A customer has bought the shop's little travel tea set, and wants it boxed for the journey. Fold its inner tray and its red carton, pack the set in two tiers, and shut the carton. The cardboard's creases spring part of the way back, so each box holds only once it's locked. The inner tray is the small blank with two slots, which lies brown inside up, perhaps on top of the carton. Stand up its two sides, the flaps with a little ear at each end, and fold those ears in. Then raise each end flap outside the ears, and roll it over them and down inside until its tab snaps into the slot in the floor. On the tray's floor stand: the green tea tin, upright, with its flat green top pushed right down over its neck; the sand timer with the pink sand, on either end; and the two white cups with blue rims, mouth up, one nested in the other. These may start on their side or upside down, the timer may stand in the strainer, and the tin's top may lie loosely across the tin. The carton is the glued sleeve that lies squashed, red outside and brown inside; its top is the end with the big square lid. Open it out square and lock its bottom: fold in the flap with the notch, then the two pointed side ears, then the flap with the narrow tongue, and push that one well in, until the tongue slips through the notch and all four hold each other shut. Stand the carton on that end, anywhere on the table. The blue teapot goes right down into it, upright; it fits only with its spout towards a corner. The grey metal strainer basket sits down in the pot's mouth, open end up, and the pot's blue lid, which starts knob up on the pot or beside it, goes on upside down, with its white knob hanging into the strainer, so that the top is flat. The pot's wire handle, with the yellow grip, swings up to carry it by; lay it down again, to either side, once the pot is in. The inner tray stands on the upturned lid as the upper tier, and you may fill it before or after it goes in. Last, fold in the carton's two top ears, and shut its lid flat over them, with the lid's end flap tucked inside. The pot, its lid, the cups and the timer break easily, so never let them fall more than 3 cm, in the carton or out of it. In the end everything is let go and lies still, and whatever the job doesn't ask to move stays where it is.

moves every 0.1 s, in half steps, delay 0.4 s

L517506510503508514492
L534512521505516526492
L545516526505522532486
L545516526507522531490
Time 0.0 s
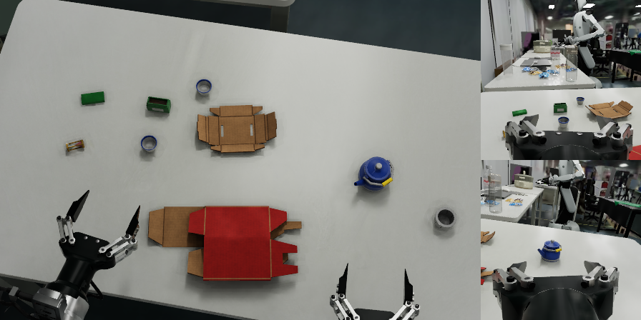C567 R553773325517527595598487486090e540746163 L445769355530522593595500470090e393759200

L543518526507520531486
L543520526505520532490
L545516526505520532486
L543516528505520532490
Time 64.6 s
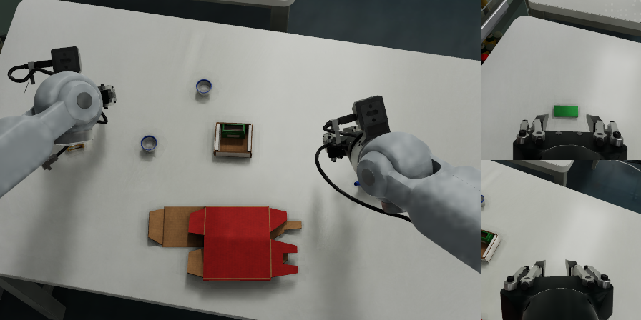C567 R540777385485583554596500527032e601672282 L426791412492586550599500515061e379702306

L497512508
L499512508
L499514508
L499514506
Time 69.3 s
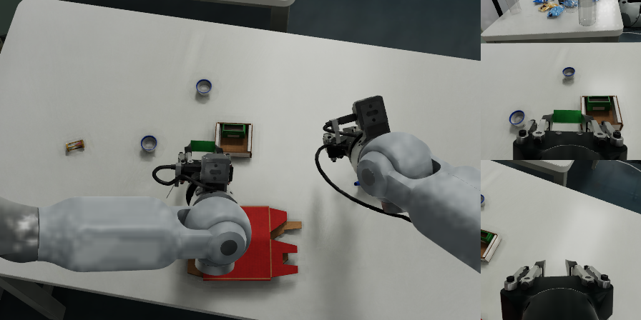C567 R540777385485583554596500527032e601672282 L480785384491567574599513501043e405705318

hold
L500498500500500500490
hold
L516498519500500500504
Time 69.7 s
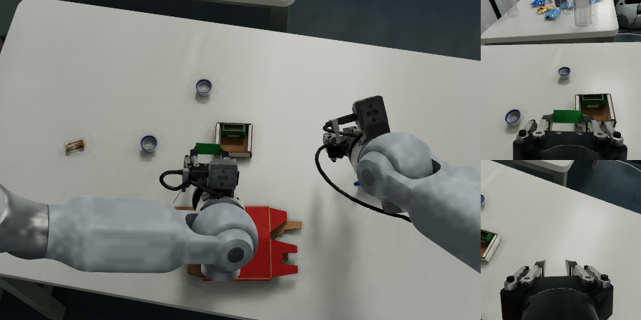C567 R540777385485583554596500527032e601672282 L483786383491566575599514500043e408702320

L534500535
L542498544502500500490
L540500542
L538504540500500500504
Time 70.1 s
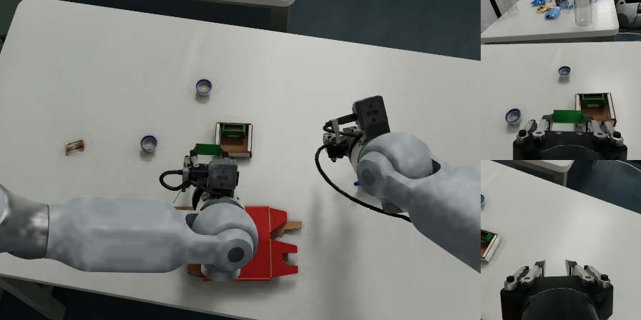C567 R540777385485583554596500527032e601672282 L483786383491566574599514500043e409702320

L536504539
L521502528500498500490
L507508511
L500516502500500500504
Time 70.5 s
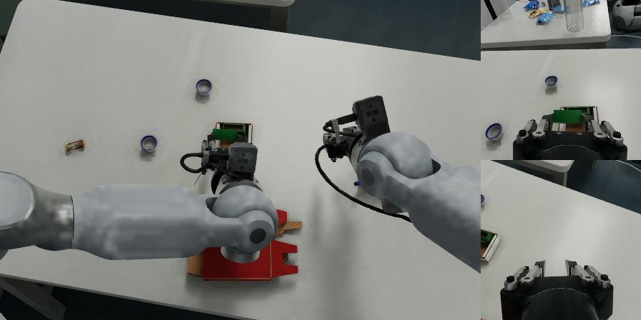C567 R540777385485583554596500527032e601672282 L491785391492566575599514499043e416703321

L500518498
L500514500500500500490
L500512500
L500512500500500500504
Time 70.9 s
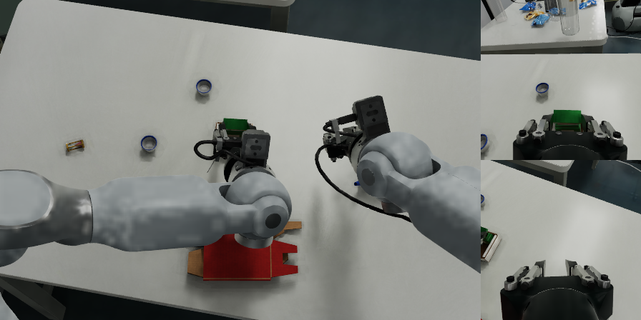C567 R540777385485583554596500527032e601672282 L495786395491565575599513500043e421704322

L496508502
L495504507500500500490
L493502509
L489502509500500502504
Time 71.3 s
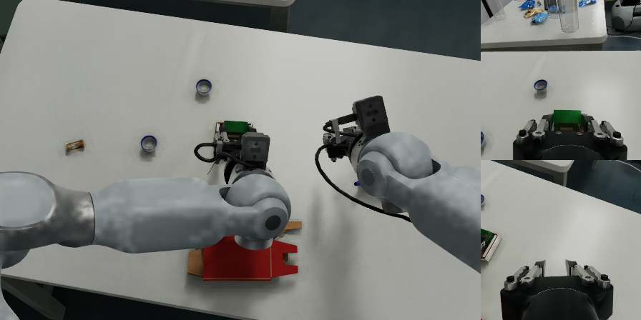C567 R540777385485583554596500527032e601672282 L495788395492566575599513499043e422705322

L491502507488500497500
L495504507475502490490
L493498511471500487490
L493500509473500489504
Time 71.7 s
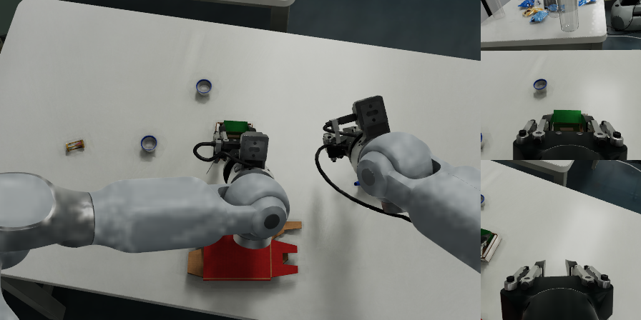C567 R540777385485583554596500527032e601672282 L495789396492566575599513499043e421705322

L497500508473500489500
L497498510473500489490
L495500511483500494490
L495506509496498498504e496518496
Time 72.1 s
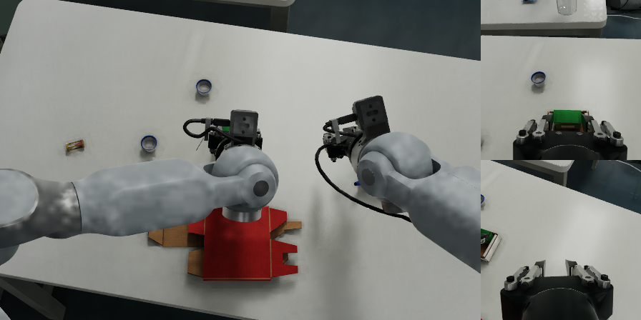C567 R540777385485583554596500527032e601672282 L494791396497578563600507496043e417703321

L498508500e498520496
L502508496500500498490
hold
L498502500500500500504
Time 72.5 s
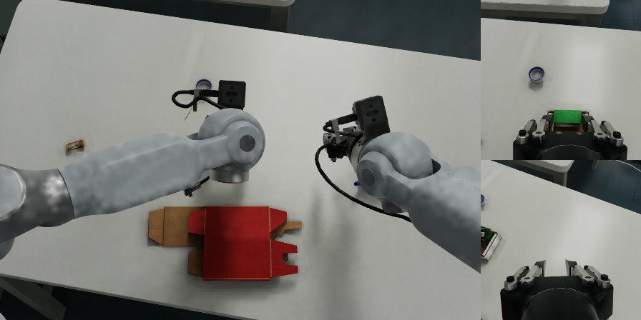C567 R540777385485583554596500527032e601672282 L494791397502586551600500495043e416702321

hold
hold
L500504498500500500490
L500508498
